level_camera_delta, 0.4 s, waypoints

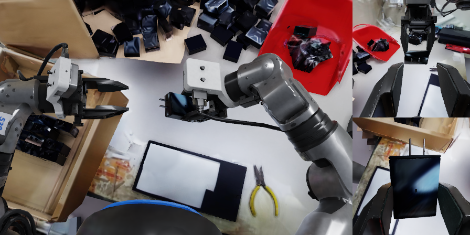R 17 530 208, -74 68 -4, -1 5 100, 42. L -92 477 202, 99 14 6, 7 -5 -100, 36. Camera 753, 0 94 33, 100 0 0

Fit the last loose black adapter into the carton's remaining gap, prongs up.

R488489498500498503458 L503499500500500499499
